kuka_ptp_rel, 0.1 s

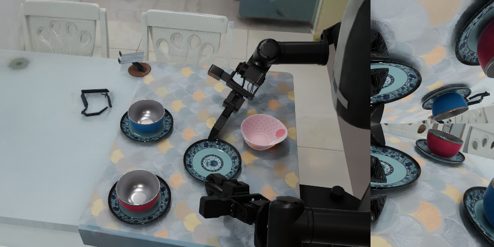R joints 3 -17 6 -99 -65 57 5, 403 -42 21, 44 75 -50, 10 -60 -80, 16. L joints 14 20 8 -104 71 56 -5, 390 139 23, 56 -66 -49, 0 -60 80, 14. Camera 343 879 995, 11 -70 -70, -99 -15 0

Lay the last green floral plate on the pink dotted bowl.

R: PTP_REL {A1 -0.22, A2 -1.03, A3 1.43, A4 0.53, A5 -0.93, A6 -1.37, A7 -0.23}
R: GRIP(8.3)
L: PTP_REL {A1 -0.05, A2 -0.15, A3 -0.23, A4 0.10, A5 -0.17, A6 -0.15, A7 0.06}
L: GRIP(7.4)
